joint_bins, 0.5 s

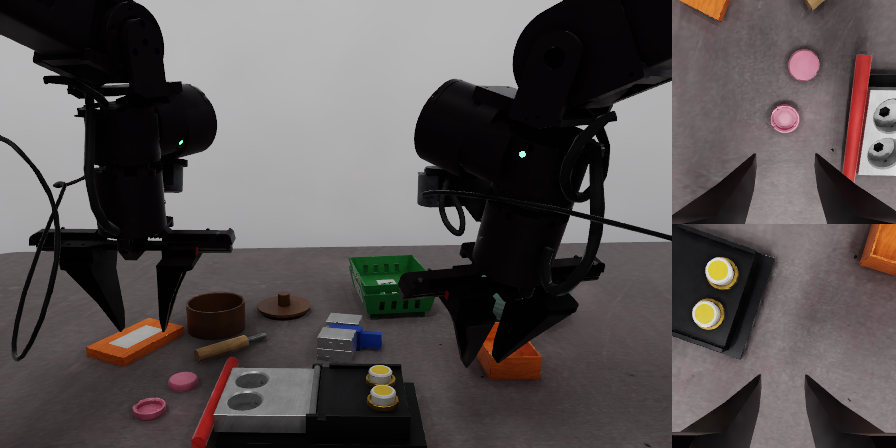R joints 42 73 50 -50 9 27, 212 -148 92, 30 8 -95, 23 -97 -1, 28. L joints -31 99 79 -65 -3 -26, 289 147 98, 8 0 -100, -8 -100 -1, 38. Camera -224 4 307, 97 -7 -23, -7 -100 0

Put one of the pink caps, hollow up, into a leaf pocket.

128 128 128 128 128 127 82 131 140 122 137 132 132 109
